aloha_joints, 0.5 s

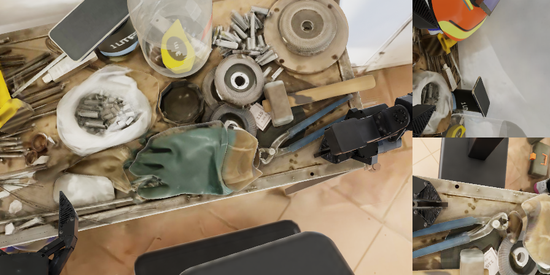R joints 67 -97 -33 -133 -22 25 38, 254 -232 21, -4 37 -93, 99 10 0, 7. L joints 74 22 21 -148 24 -5 2, 286 290 175, 95 -12 -27, -14 -99 -4, 103. Camera 167 27 1034, 16 -3 -99, -21 -98 0
[1.293, 0.385, 0.367, -2.583, 0.422, -0.082, 0.031, 1.00, 1.161, -1.701, -0.571, -2.316, -0.381, 0.428, 0.669, 0.07]

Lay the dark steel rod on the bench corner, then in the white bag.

[1.293, 0.385, 0.367, -2.583, 0.422, -0.082, 0.031, 1.00, 1.124, -1.627, -0.579, -2.357, -0.338, 0.455, 0.747, 0.00]
